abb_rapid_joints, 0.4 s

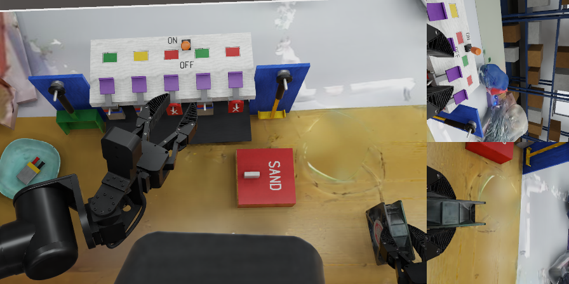R joints 75 -23 -21 -131 -28 10 3, 165 -366 139, 70 5 -71, 7 -100 0, 38. L joints -23 61 -70 -137 53 3 46, 391 52 301, 84 -43 -34, -42 -90 9, 41. Camera 96 1 1104, 27 -1 -96, -4 -100 0
T_ROB_R: MoveAbsJ [75.2,-22.9,-21.2,-131.4,-28.0,10.2,3.3], vmax, fine, tool0;
T_ROB_R: g_MoveTo 38.1;
T_ROB_L: MoveAbsJ [-23.0,61.1,-70.1,-136.7,53.5,2.5,46.4], vmax, fine, tool0;
T_ROB_L: g_MoveTo 40.7;

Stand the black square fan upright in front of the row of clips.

T_ROB_R: g_MoveTo 24.9;
T_ROB_L: MoveAbsJ [-28.5,57.7,-62.6,-126.7,55.2,12.2,28.4], vmax, fine, tool0;
T_ROB_L: g_MoveTo 41.3;
